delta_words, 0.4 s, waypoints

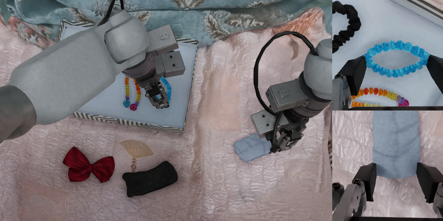R 224 1044 357, -21 97 -11, -32 4 95, 48. L -9 1041 477, 25 96 8, 29 0 -96, 73. Camera 1062, 0 92 38, 100 0 0

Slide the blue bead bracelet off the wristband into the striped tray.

R left 1 down 9 near 1 tipaway 0 close 36 L left 1 down 3 tipaway 0 close 35
